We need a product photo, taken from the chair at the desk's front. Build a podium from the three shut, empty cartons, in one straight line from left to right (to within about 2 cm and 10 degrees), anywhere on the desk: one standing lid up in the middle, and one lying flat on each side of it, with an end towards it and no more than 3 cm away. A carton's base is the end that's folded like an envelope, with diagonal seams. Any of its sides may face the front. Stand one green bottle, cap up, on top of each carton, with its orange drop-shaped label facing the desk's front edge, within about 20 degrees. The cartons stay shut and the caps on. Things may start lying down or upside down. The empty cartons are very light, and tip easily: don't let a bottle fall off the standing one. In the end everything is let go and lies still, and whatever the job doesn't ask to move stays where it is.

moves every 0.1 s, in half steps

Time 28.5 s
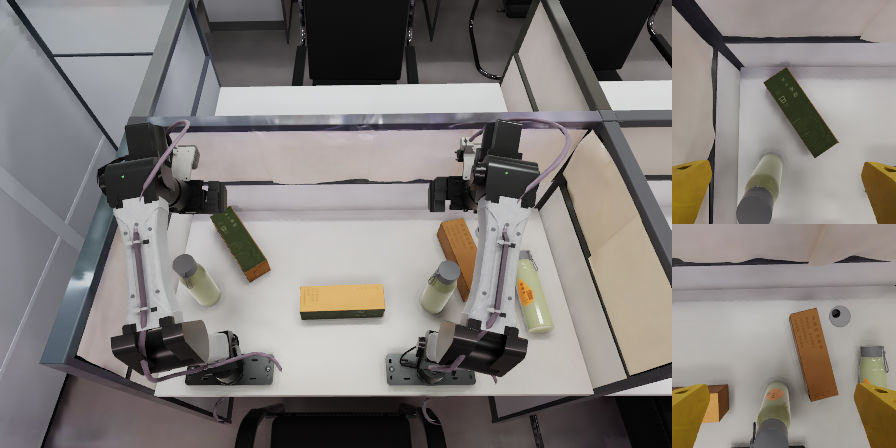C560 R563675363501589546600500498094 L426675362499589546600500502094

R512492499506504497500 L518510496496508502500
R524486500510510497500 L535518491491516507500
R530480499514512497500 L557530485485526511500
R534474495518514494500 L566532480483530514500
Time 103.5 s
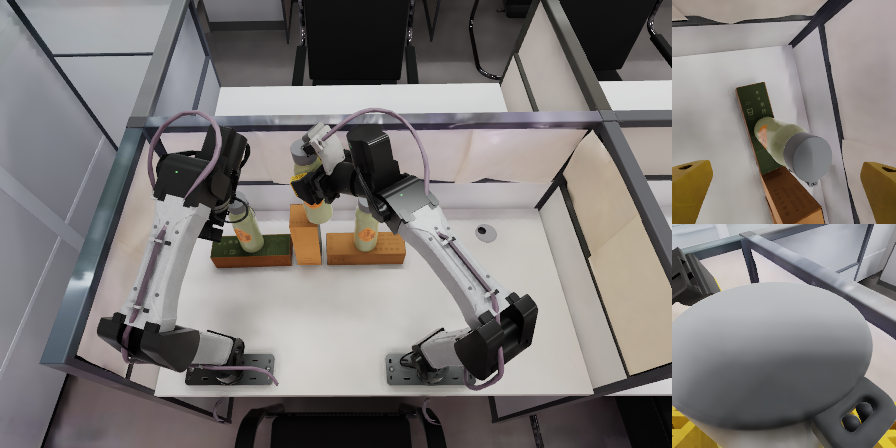C560 R480658371422538550556505583056 L437673359470586542521463591093

R453436496524486520490
R471464487515488513490
R482484482509490509490
R486492481509490509490
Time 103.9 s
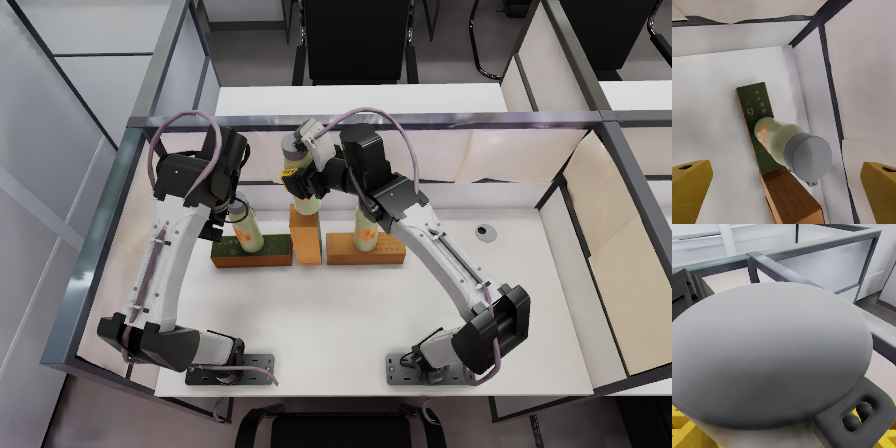C560 R476658374420532550554502584056 L437673359470586542521463591093

R488488479509490509490
R490474477509490509490
R492468477509492509490
R494466476511492509490
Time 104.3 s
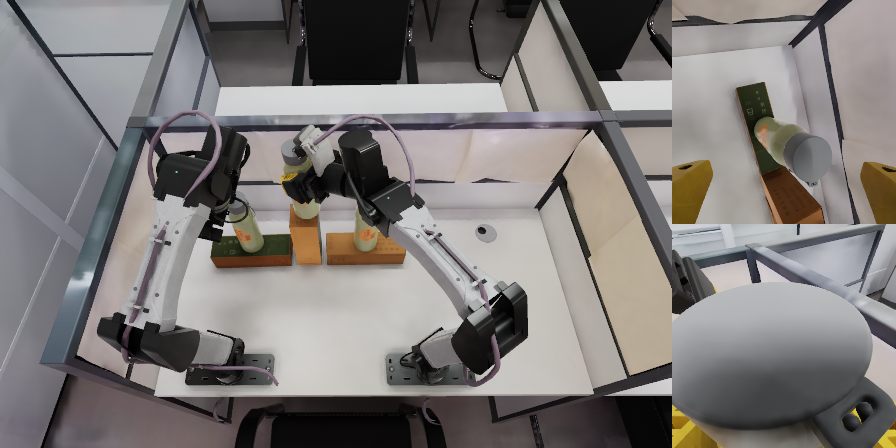C560 R476662374420533550553503585056 L437673359470586542521463591093

R494472474509492509490
R494472474509492509490
R494464474511492511490
R496454474511492511490
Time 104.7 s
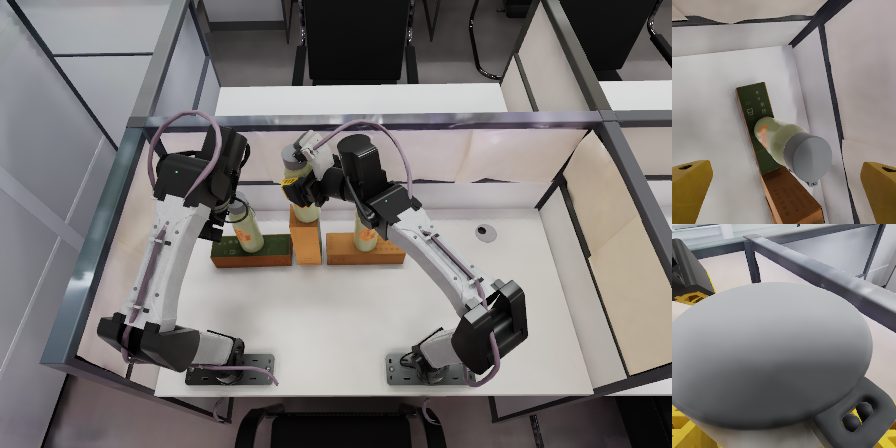C560 R475666374420533549553503585056 L437673359470586542521463591093

R495450472511492511490
R495446472511492511490
R495446472511492511490
R495446472511492511490
R495446472511492511490
R495446472511492511490
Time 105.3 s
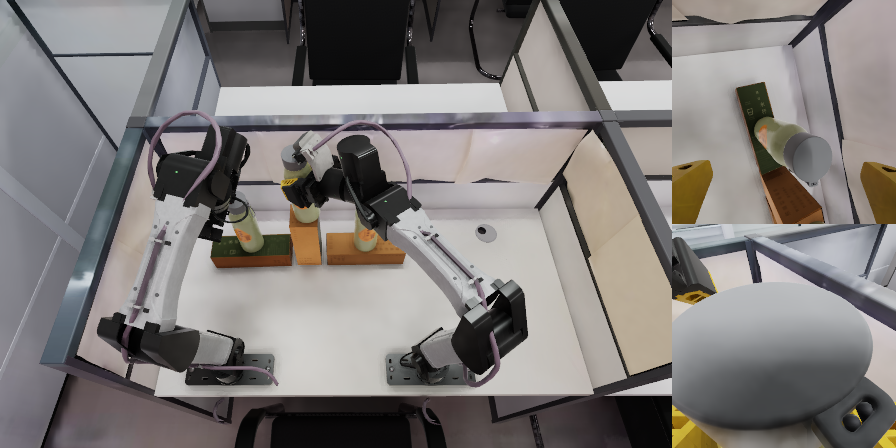C560 R475666374419533549552503585056 L437673359470586542521463591093

R498448476511494511490
R500454482511496509490
R501470490507498505490
R500484496
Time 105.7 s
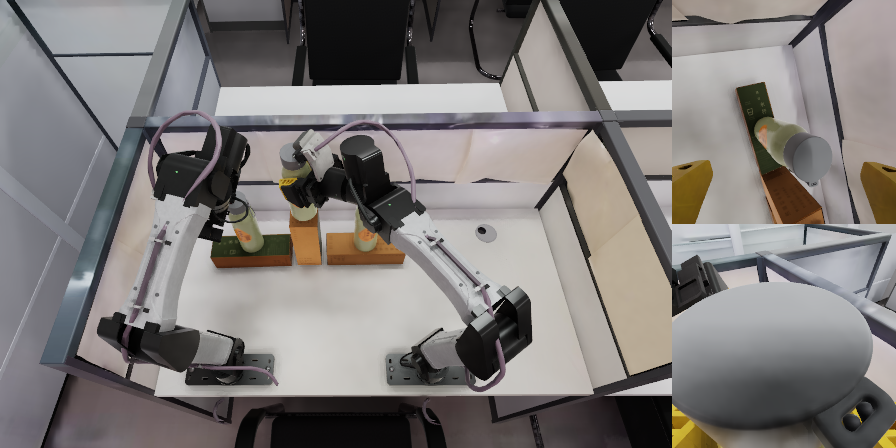C560 R475661371417528548550501586056 L437673359470586542521463591093

R500486498
R500486498
R500486498
R500486498
R500486498
R500486498
R502486498
R502488500
R502490500
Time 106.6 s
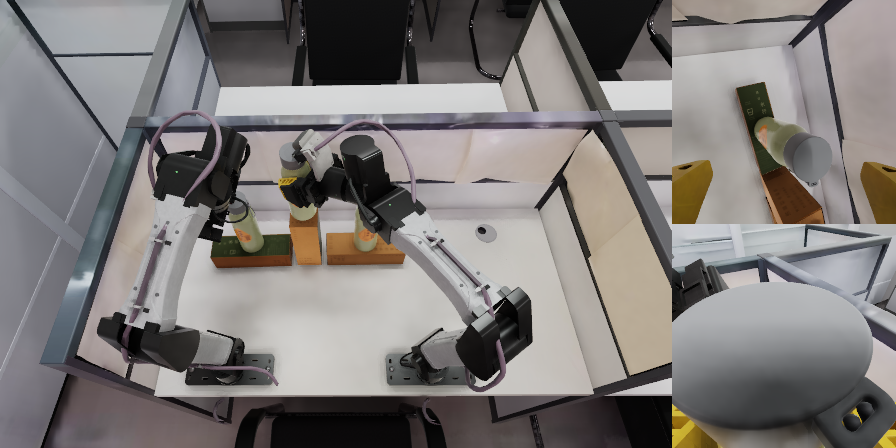C560 R475660371417528548550501587056 L437673359470586542521463591093

R502494500
R502494500
R502494500
R502494500
R502494500
R502502502498500500490
R501512506496500500490
R501512506
R501518506
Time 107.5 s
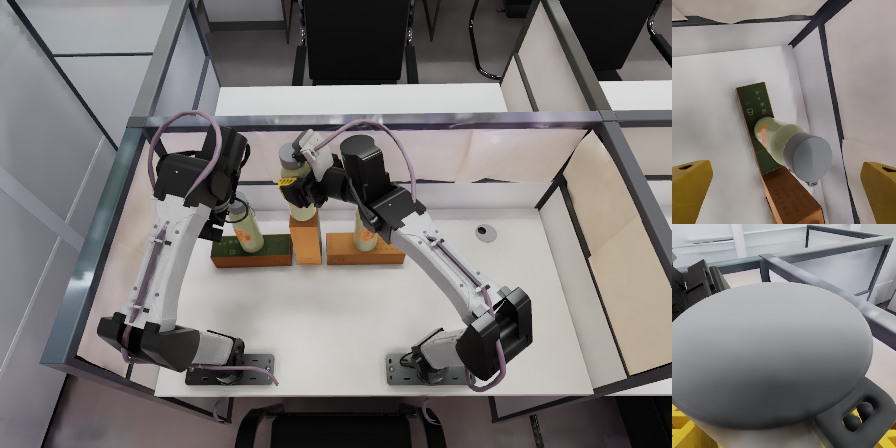C560 R474660371416527547549501587056 L437673359470586542521463591093

R501526506
R503532508
R503542506492502497490
R504548504491502495490
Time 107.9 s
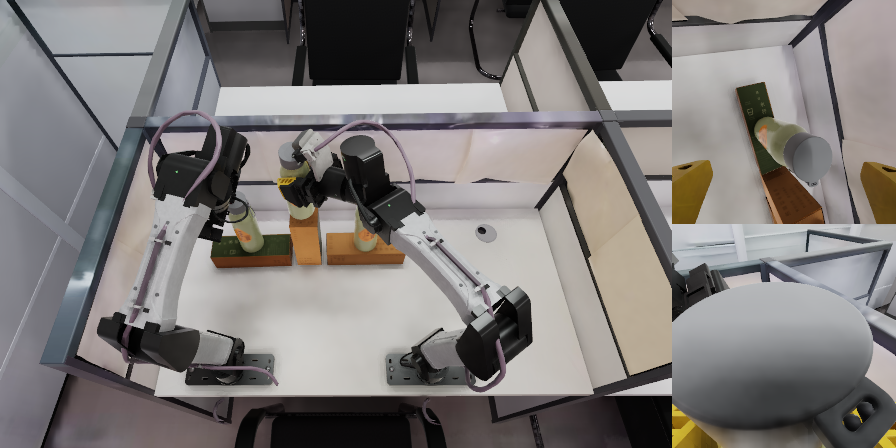C560 R474660371416526547549501587056 L437673359470586542521463591093

R502548504492502497490
R505544506492502497490
R504538504492502497490
R504532504494502497490
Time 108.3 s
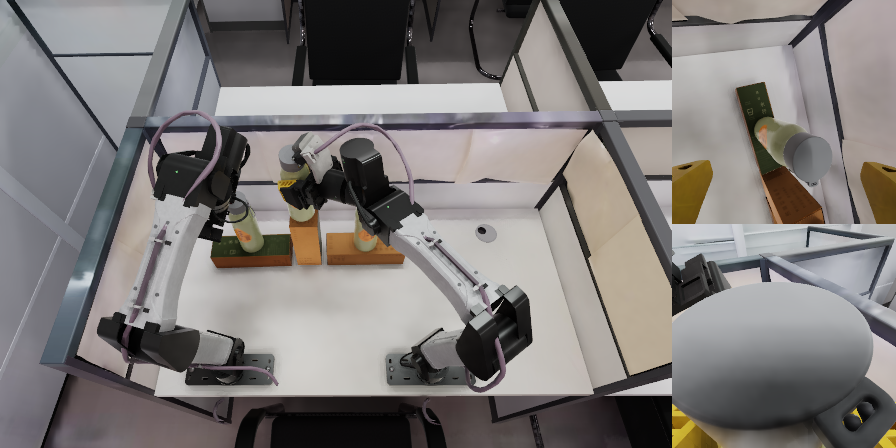C560 R474662371416526547549501587056 L437673359470586542521463591093

R504532504494502497490
R504532504494502497490
R504532504494502497490
R504532504494502497490
R504526504494502497490
R502514502
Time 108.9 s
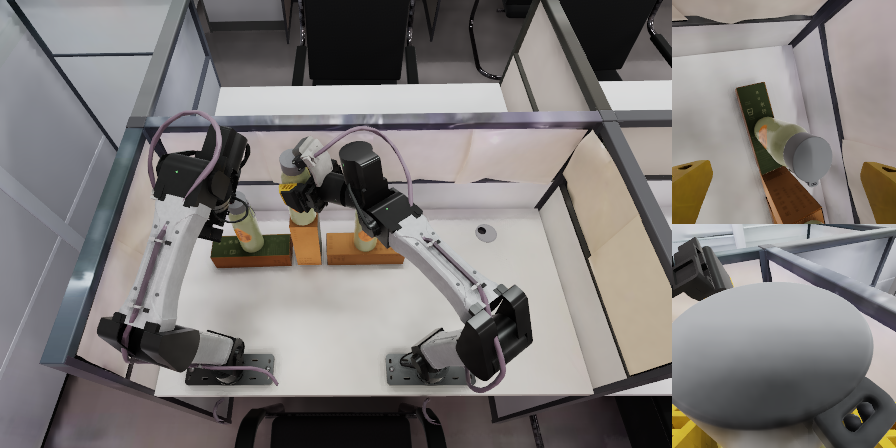C560 R474665371416528547549502587056 L437673359470586542521463591093

R500508502
R500508502
R502508504
R502508504
R502508502
R500508502
R500508502
R502506504
R502508504
R500508502
R500508502
R502508504
R502508504
R500506502
R502506502
R502508504
R502506504
R500508502
R500510502
R502512502
R502512504
R502508504
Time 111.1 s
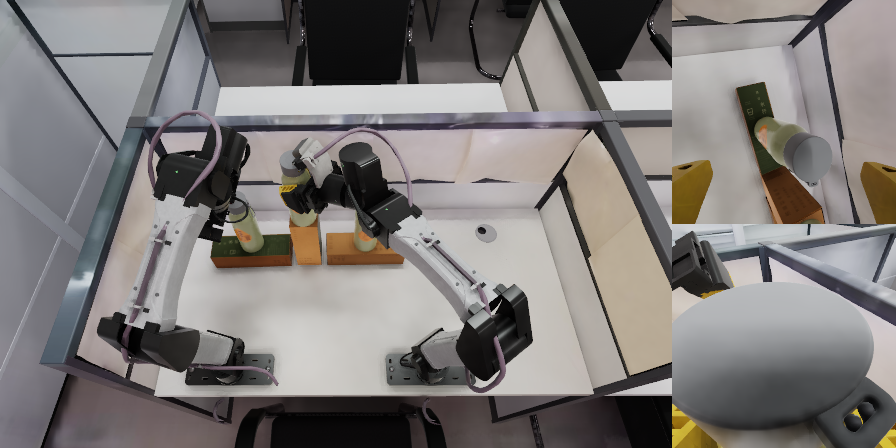C560 R474666371416529546549502587056 L437673359470586542521463591093

R500506504500500500539
R500506502498502500539
R502508502498502500530
R502518504494502497500
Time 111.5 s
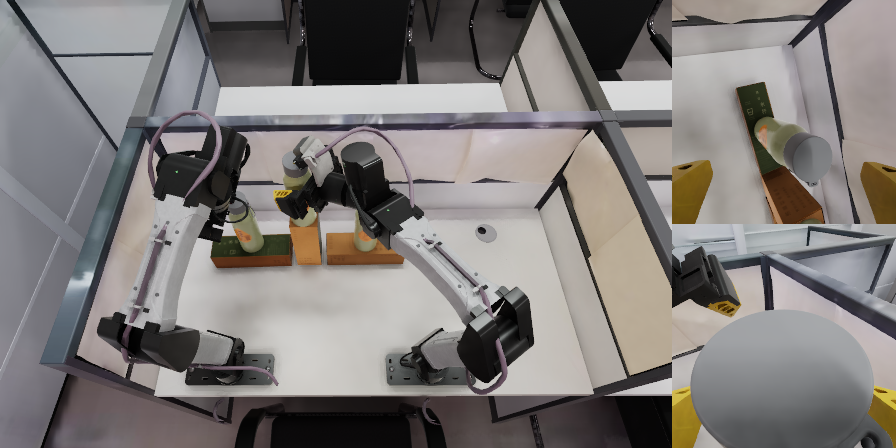C560 R474663370416526547549501587093 L437673359470586542521463591093

R501524506494502497500
R499526506492502497500
R501528506491502495500
R512524499491502495500
R525518492491502495500
R546514480491502495500
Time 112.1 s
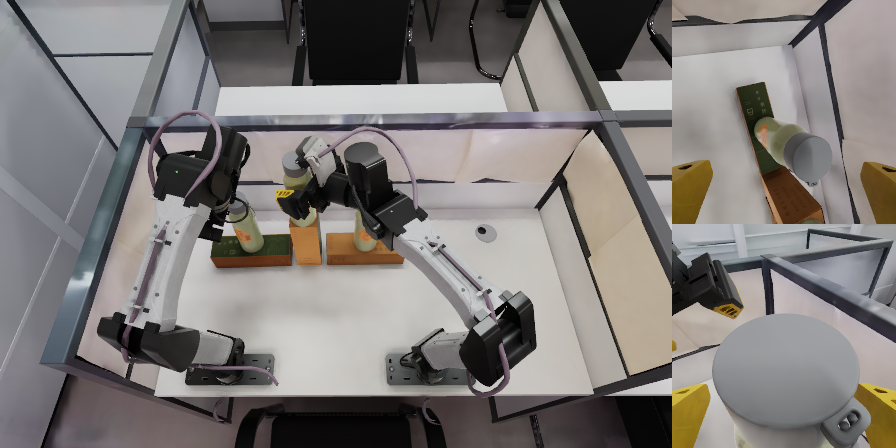C560 R476662369416525547549501587093 L437673359470586542521463591093

R560512474493502495500
R560514472493500495500
R552516475493498493500
R539524482491498493500
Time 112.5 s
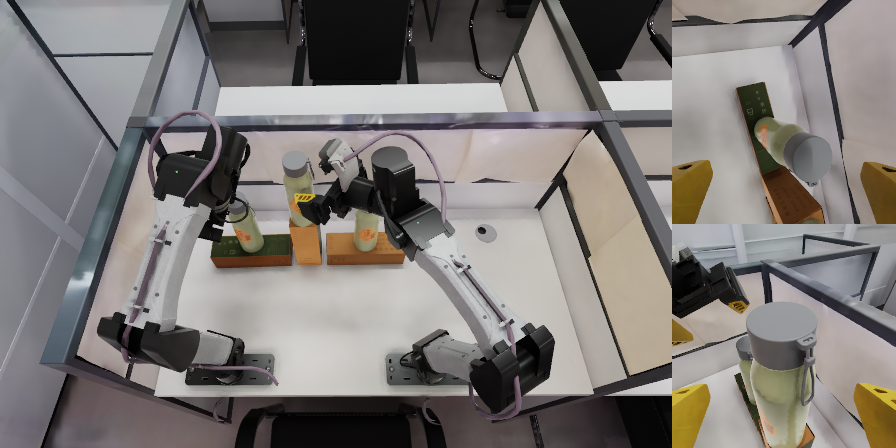C560 R486657364416524549550501586093 L437673359470586542521463591093

R527526483491498493500
R519528486491498493500
R515528487491498491500
R511530493491498491500
